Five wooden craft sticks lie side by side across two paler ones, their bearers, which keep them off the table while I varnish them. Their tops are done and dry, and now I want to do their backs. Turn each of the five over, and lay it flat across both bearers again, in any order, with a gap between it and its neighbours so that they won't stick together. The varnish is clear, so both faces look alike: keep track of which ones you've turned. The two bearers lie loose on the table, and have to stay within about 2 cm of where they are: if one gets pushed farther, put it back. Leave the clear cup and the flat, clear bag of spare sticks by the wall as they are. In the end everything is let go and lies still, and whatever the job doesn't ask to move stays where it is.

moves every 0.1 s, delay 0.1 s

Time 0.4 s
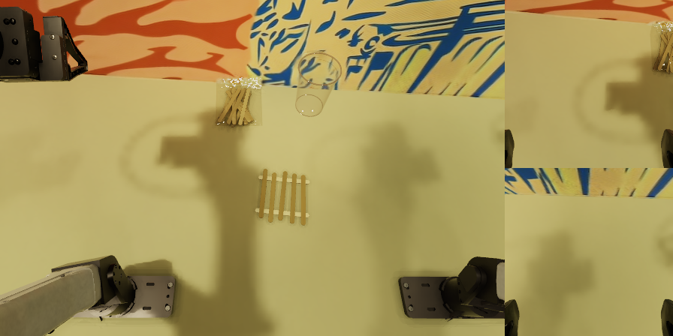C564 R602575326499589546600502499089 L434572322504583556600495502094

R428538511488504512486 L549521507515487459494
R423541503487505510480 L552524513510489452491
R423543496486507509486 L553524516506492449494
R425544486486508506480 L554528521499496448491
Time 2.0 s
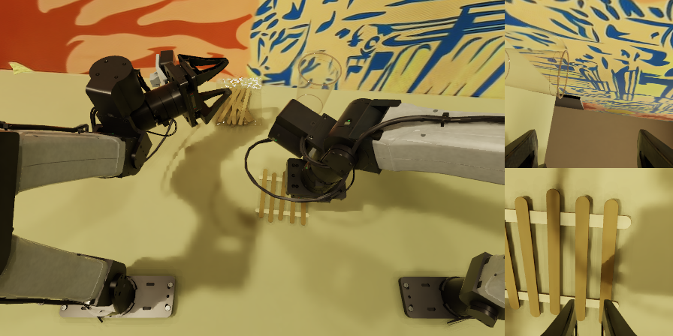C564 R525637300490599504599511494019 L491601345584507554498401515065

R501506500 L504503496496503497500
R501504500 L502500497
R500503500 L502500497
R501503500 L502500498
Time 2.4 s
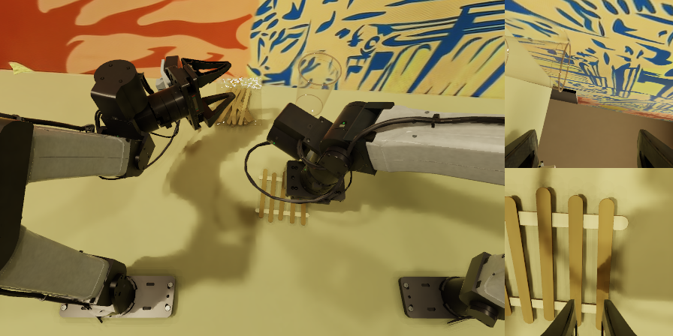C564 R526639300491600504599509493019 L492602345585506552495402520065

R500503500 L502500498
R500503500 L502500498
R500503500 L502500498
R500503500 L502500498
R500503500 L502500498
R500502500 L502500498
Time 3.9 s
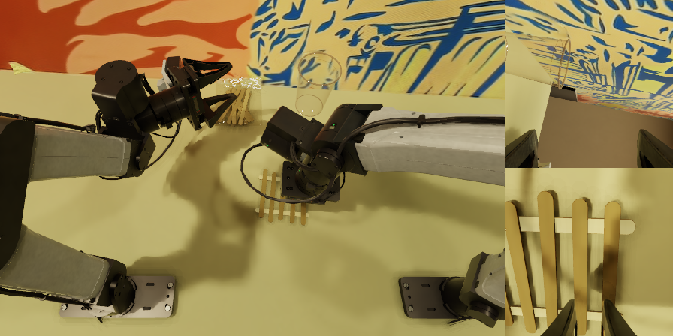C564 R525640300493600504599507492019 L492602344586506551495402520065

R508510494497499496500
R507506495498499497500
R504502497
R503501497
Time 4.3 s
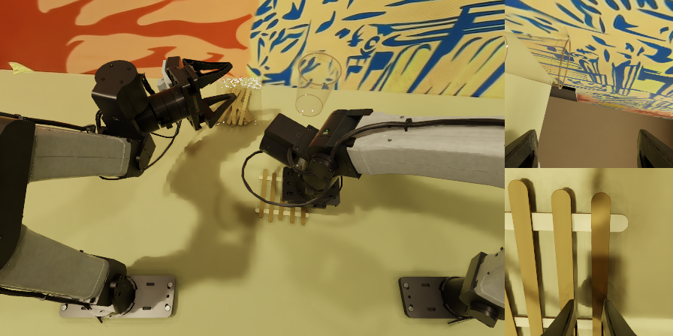C564 R526644299497600502600503492019 L492602344586506551495402520065

R503501497
R503501498
R503501498
R503501498
R503501498
R503501498
R503501499
R502500499
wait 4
R504502499500500498500
R507503499500500496500
R507506499499500496500
R505508499499500496500
R504509499498500497500
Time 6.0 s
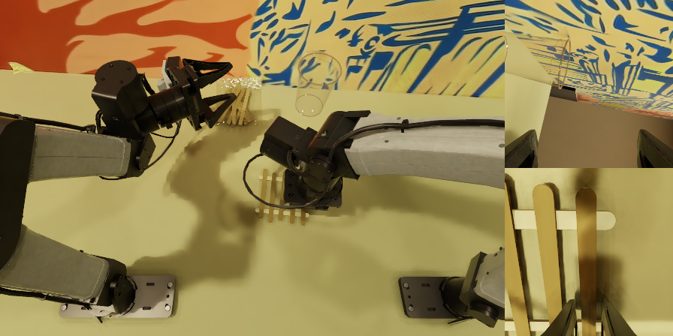C564 R528645298501600501600499492019 L492602344586506551495402520065

R503508499498500497500
R502505499
R502505499
R502505499
R502505499
R502505499
R502505499
R502505499
R502505499
R502505499499500498489
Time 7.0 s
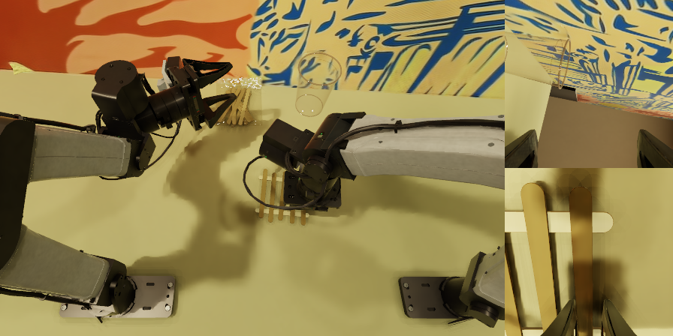C564 R528646298502600500600498492019 L492602344586506551495402520065

R502505499499500499489
R502505499
R503505499
R503505499
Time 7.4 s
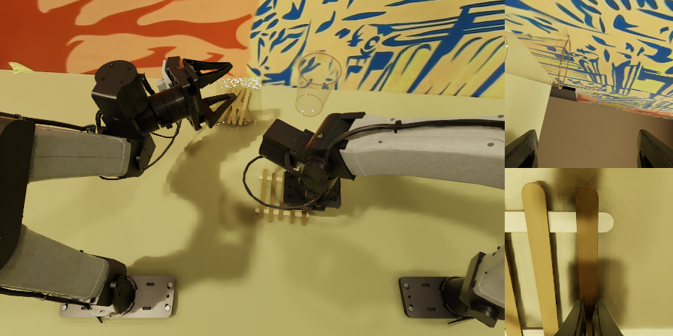C564 R528646298502600500600498492008 L492602344586506551495402520065

R503505499
R494483507502502505500
R486461516506505512500
R480461519505510521500 L501500499500501500500
R472463523504515530500 L503500498
R466467527501519538500 L507500496500503500500
R467474524496520541500 L510500494500504500500
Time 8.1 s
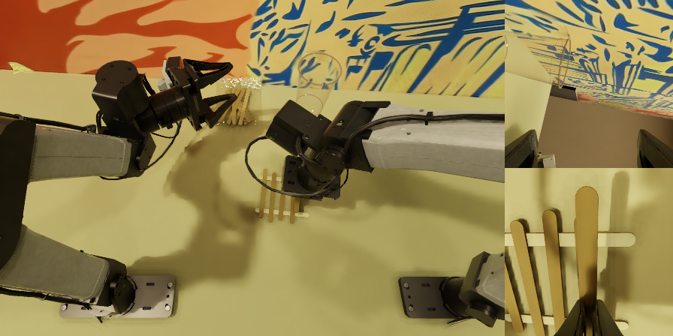C564 R523639304484598507597517484008 L493602344586506550495402520065

R466469525494518545500 L514500491500505500500
R468461525494516547500 L517499489500506500500
R474451523494511548500 L519499487500507500500
R480445519495507548500 L520499486500507500500
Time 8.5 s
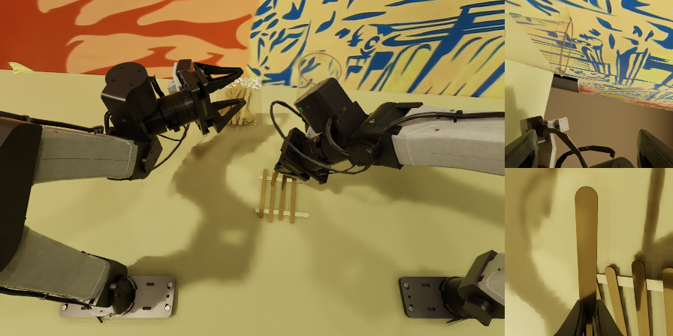C564 R513634317444581517575558468008 L498603341589506545496402521065

R491438512496501548500 L521499485500507500500
R499434505498497547500 L522499484500508500500
R509432493501491543500 L521499483500508500500
R515432483503487540500 L521499483500507500500
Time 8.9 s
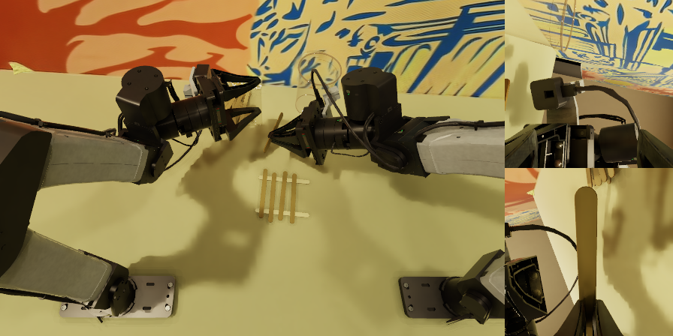C564 R510618326413542525534589470008 L505603335593506537498402521065

R518441473505484532500 L520499483500507500500
R518450468505482525500 L519499483500507500500
R507473469500483515500 L516499485500506500500
R497490473497485508500 L515499485500506500500
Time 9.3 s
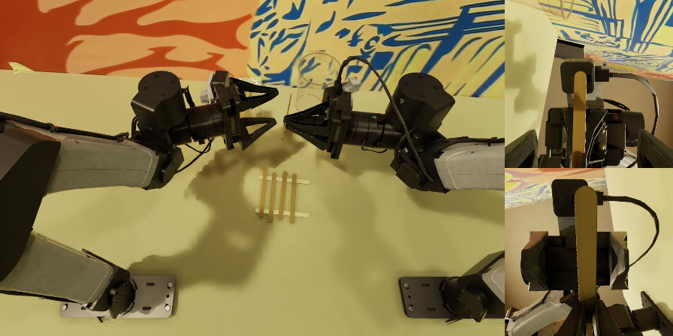C564 R515602322402508518504598481008 L512603329596506528500402521065

R495497482497490504500 L512499487500505500500
R497499491499495502500 L511499489500504500500
R498496494500496502500 L508499492500503500500
R499493495501496502500 L505499494
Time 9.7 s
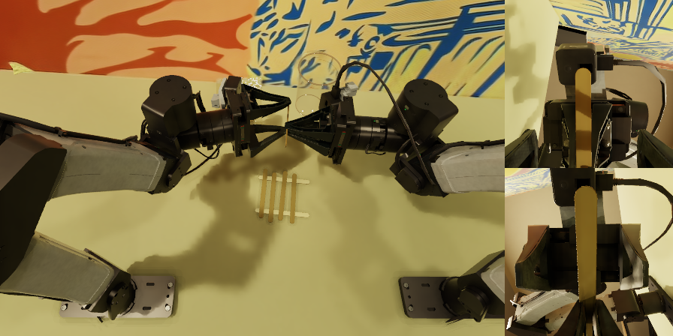C564 R515601318401504512501598479008 L517603324597506522501402521065

R499494495501497501500 L502499498500501500486
R499493495501497501500 L501499499500500500486
R499493495502497502500 L500499500500500500493
R499492495502497502500
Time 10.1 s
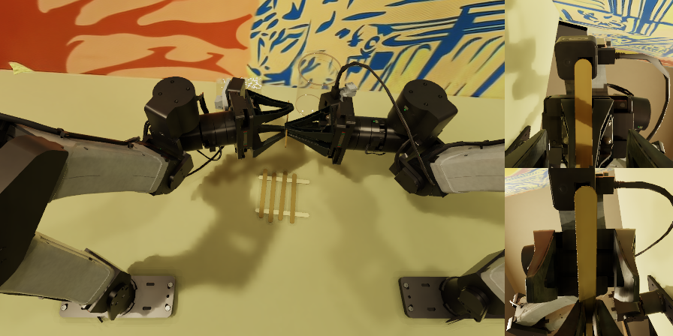C564 R515602318401504512502598478008 L518603323598506521501402521051

R499492495502497502500
R499493495501497501500
R499493495501497501500 L500499500500500500483
R499493495502497502500 L500499500500500500483
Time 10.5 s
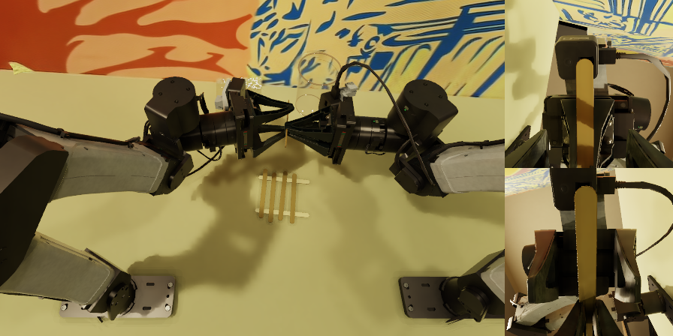C564 R515602318401504512501598479008 L518603323598506521501402521046

R499492495502497502500 L500499500500500500492
R499492495502497502500
R499493495501497501500
R499493495501497501500
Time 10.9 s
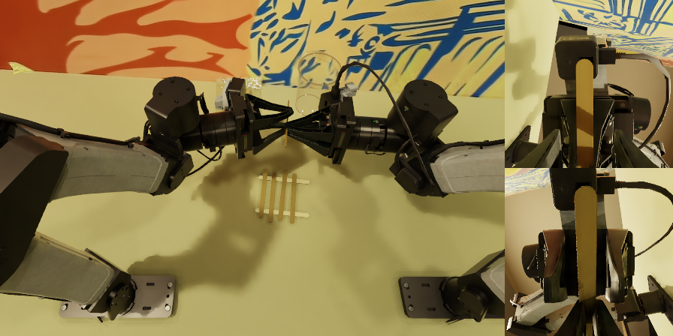C564 R515602318401504512501598479008 L518603323598506521501402521034

R499492495502497502500
R499492495502497502500
R499492495502497502500 L500498500
R499492495502497502500 L500498501
R499492495502497502500 L500498501
R499492495502497502500 L500498500
R499492495502497502500 L500498500
R499492495502497501500 L500498500
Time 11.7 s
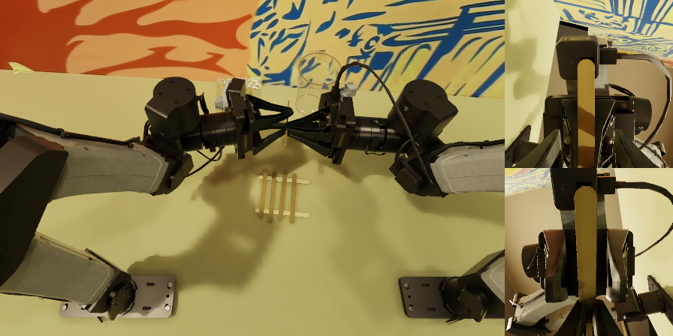C564 R515602318401504512501598479008 L518603323598506521502402522034

R499494495501497501500 L500498501
R499494496501497501500 L500498500
R499494497 L500498500
R499494497 L500498500
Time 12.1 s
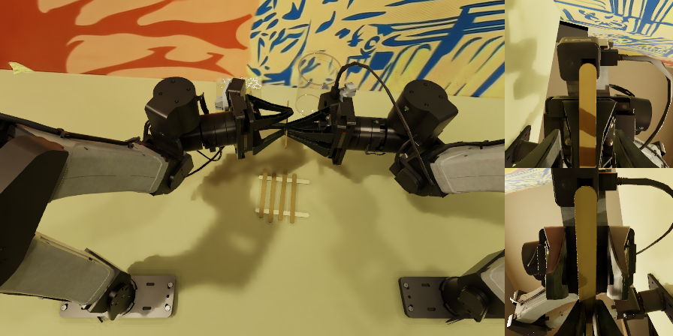C564 R515601318401504511501598479008 L518603323598506521502402522034

R499494498 L500498501
R500494498 L500498500
R500494498 L500498500
R499494498 L500498500
R499494499 L500498500
R500494499 L500498500
R500494499 L500498500
R499494499 L500498501
R499494499 L500498501
R500494499 L500498500
R500494499 L500498500
R499494499 L500498500
R500494499 L500498501
R500494499 L501496501
R499494499 L502495501
R499494499 L502494501
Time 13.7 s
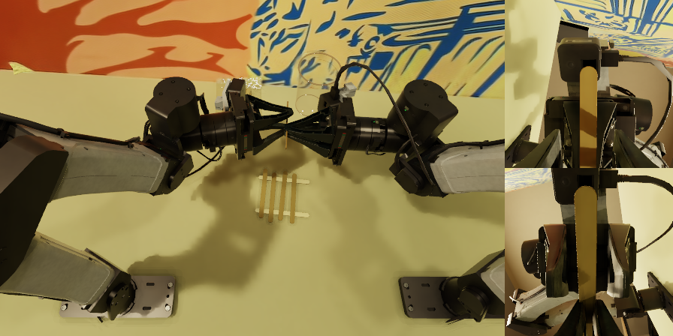C564 R515601317401504510501598479008 L518603323598507521502403522034

R500494499 L502493501
R500494499 L502492502
R500494499 L501492502
R499494499 L501492502
R499494499 L501492502
R500494499 L501492502
R500494499 L501492502
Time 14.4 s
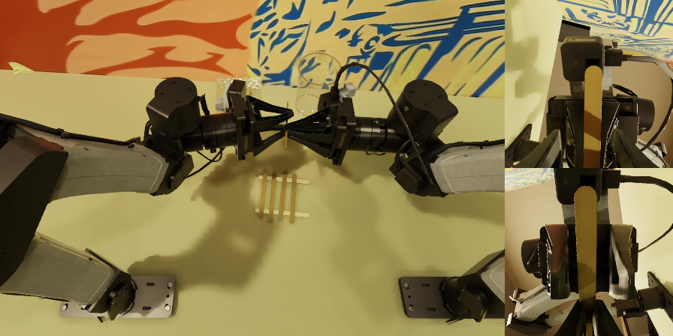C564 R515601317401504510502598479008 L518603323598507520502403523034

R500494499 L501493502
R500494500 L501495502
R500494499 L501496503
R500494500 L501496503
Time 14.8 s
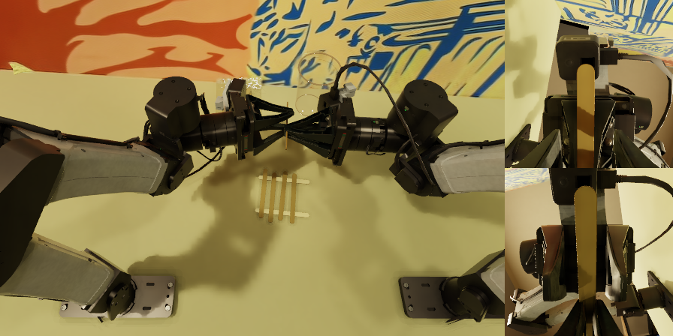C564 R515601317400504509502598479008 L518603323598507520502403522034

R500494500 L501496503
R500494500 L501497502
R500494500 L501497502
R500494500 L501497502
R500494500 L501497502
R500494501 L501497502
R500495501 L501497502
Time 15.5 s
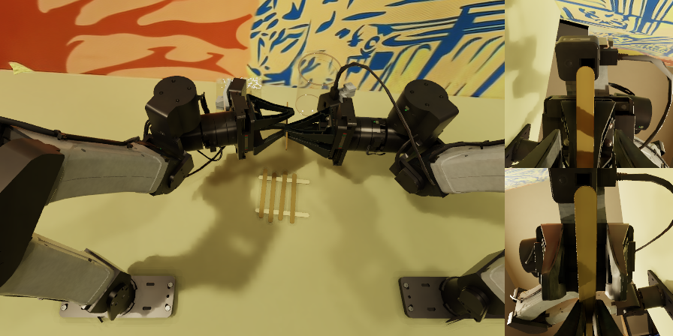C564 R515601317400503509501598479008 L518602323598506520502402522034

R499497501 L500498502
R499497501 L500499502
R499497502
R499497502
R499497501
R499497502
R499497502 L500500501500500500473
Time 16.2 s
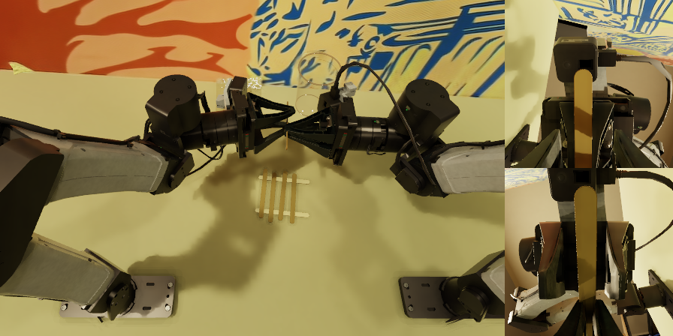C564 R515601317400503509501598479008 L518602323598506520502402521034

R499497502 L500500501500500500473
R499497501 L500501500500500500489
hold
hold
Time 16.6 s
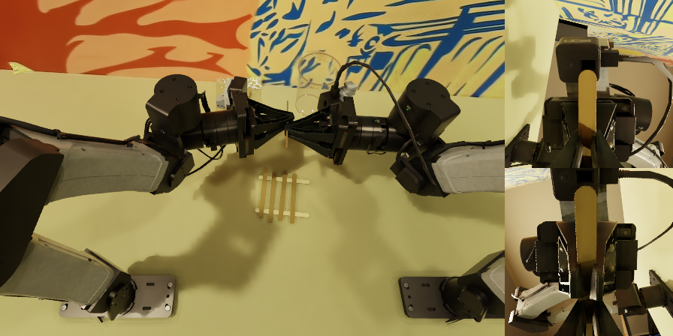C564 R515600317400503509501598479008 L519602323598506520502402522008

hold
hold
hold
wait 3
R500500501501500500515
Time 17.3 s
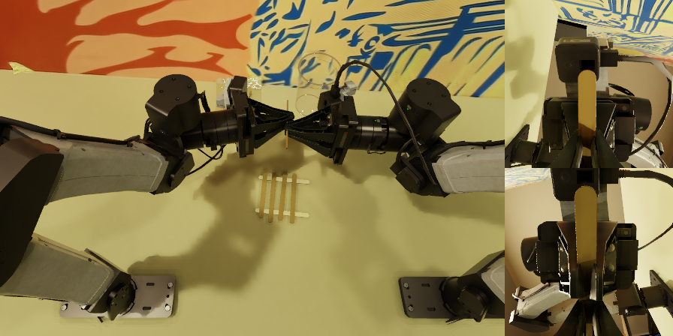C564 R515600317400503509501598480008 L519601323598506520501402521008

R500500501500500500515
R500500501500500500508 L500502500
L500502500
L500502500
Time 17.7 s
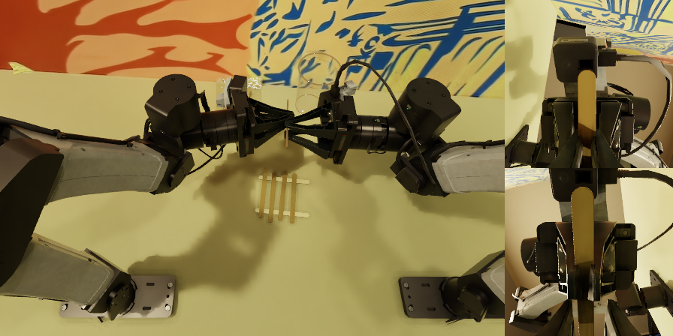C564 R515600317400503509501598480022 L519601323598505520501402521008

L500502500
R507501509500503500540 L500502500
R513501517500506500540 L500502500
R522501525500510500521 L499497511500498501500
R529501532500513500500 L498492522501495502500
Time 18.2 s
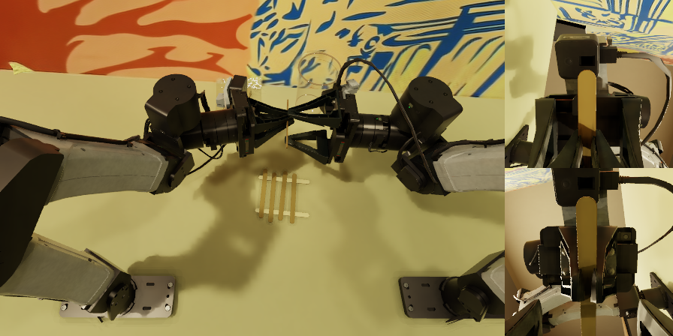C564 R516600319401503511500598480063 L519601323598506520501402521008

R536501537500515500500 L514501524499494509500
R542501539500516500500 L527515522497494515500
R546501539500517500500 L537529516499493524500
R547501537500517500500 L541538513501493531500
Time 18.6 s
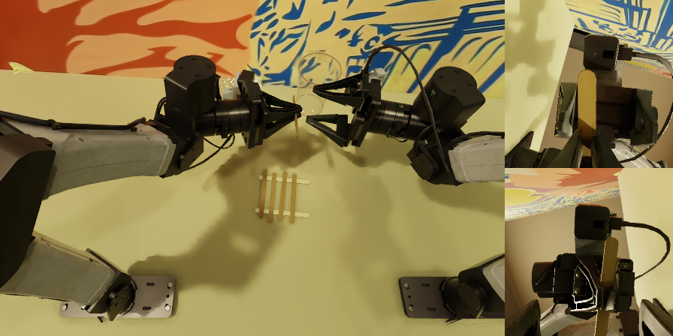C564 R528600331404503527497598480064 L524605328596521521513406531008

R545501532500516500500 L535542507506494537500
R542501528500514500500 L529541503511496540500
R533501520500511500500 L519539495515500543500
R525501515500508500500 L511537490517504544500
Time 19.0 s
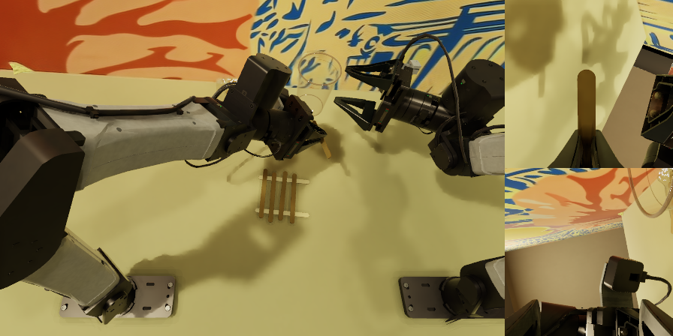C564 R542600341410503543494598481064 L537620323578559518551422536008

R511501506500504500500 L501531485519509545500
R501501501500501500500 L495526483521512545500
R498501499 L490520484522516544500
L487516486522518542500
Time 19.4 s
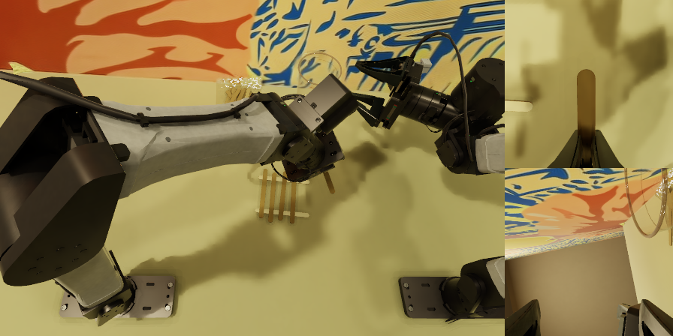C564 R546600343412503547493598481064 L538630314548586517583450522008

L486518493520517535500
L487520498517515529500
L484527501511510522500
L481531501507506517500
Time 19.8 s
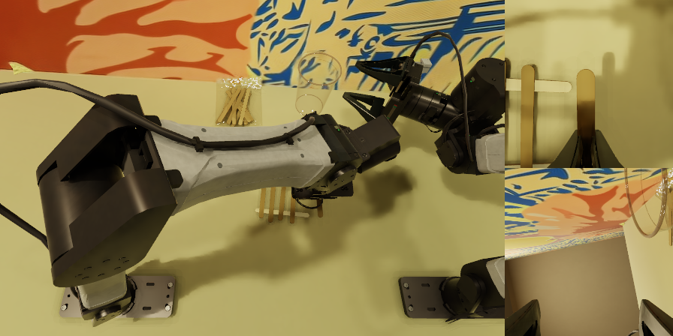C564 R546600343412503547493598481064 L535636305516596524599484498008

L483523503504503511500
L485517502503502509500
L487514501502501507500
L488513501501501506500
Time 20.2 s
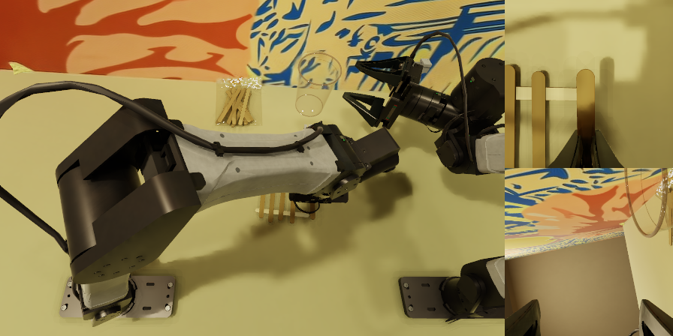C564 R546600343412503547493598481064 L532640306508596528600494493008

L489513500501501506500
L489514500501501506500
L489513500501501506500
L489514500501500506500
L489514500501500506500
L489514500501500506500
L489513500501500506500
L489513500501500505500
L490511499500501505500
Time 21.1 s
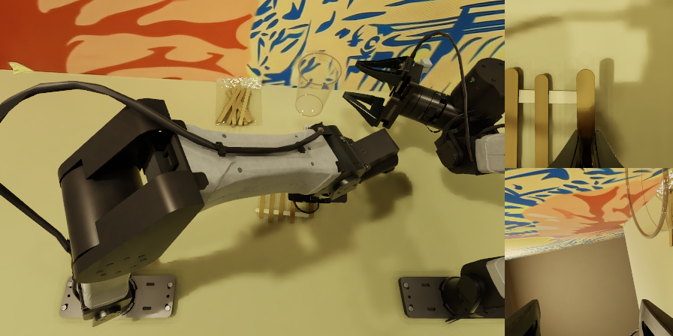C564 R546600343412502547493598481064 L532641306506595529600495493008

L492509499500501504500
L493508500500501504500
L493508500500501504500
L493508499500501504500
L493507499500501503500
L493507499500500503500
L493508499500500504500
L493507499500501503500
L493507499500500503500
L493507499500500503500
L493507499500501503500
L493507499500500503500
L491510499500501504500
L489512499500501505500
L489511499500501505500
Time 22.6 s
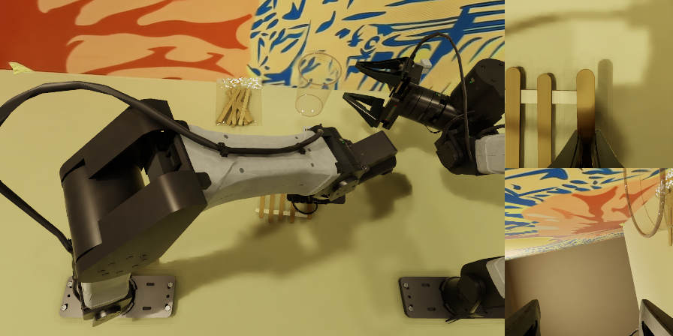C564 R546600343412503547493598481064 L531642306505595529600497493008

L491510499501501505500
L494507499501501504500
L496505500500500502500
L496505500
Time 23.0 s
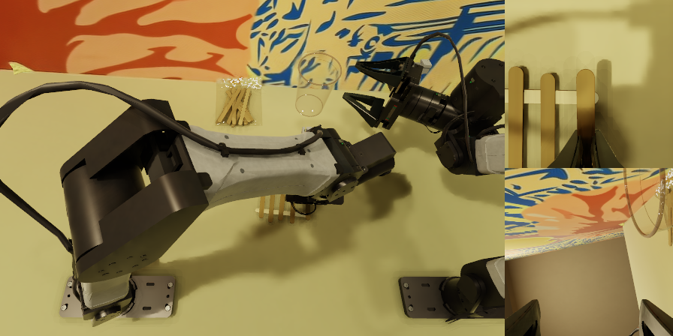C564 R546600343412503547493598481064 L530642306505595529600497493008

L496505500
L496505499
L496505499
L496505499
L496505499
L496505499
L496505499
L497504499
L497503500
hold
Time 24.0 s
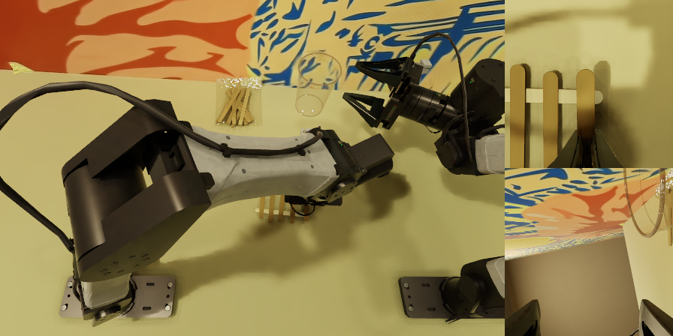C564 R546600343412503547493598481064 L530643306504596529600498493008

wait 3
L500501500
L500503500500500501500
L499505500500500502500
L498506500
L499505500500500502500
